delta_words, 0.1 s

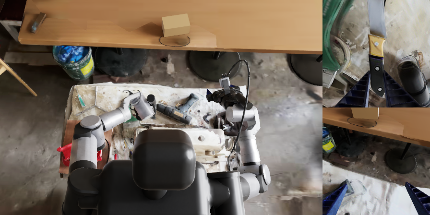R 306 1259 558, -22 61 76, 96 -3 29, 103. L -53 1389 458, 4 97 23, 73 -19 66, 25. Camera 1427, 1 94 33, 100 -1 0

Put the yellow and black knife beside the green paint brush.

L left 1 down 11 near 1 tipaway 0 close 25
